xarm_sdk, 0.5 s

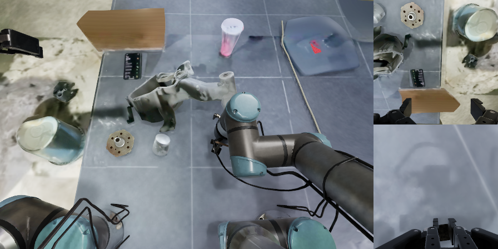R 306 -110 15, 3 6 -100, -90 44 0, 18. L 371 352 413, 49 2 -87, -2 100 2, 87. Camera 72 2 749, 38 0 -92, 1 -100 0
right.set_servo_cartesian([305.7, -109.8, 15.4, -180.0, 4.1, -116.3])
right.set_gripper_position(174)
left.set_servo_cartesian([371.0, 352.3, 413.0, 178.9, 29.1, -179.4])
left.set_gripper_position(848)

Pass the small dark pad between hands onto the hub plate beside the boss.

right.set_servo_cartesian([302.5, -113.7, 34.3, -180.1, 4.0, -116.3])
right.set_gripper_position(4)
